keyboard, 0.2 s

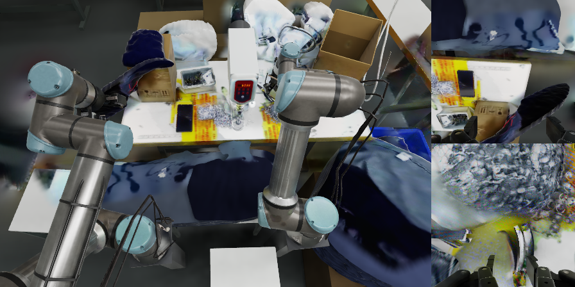R 273 1062 904, -9 99 14, -87 0 -50, 44. L -364 673 517, -4 89 45, -100 0 -8, 88. Camera 1096, -2 87 49, 100 2 0

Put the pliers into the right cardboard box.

R> a3 s1
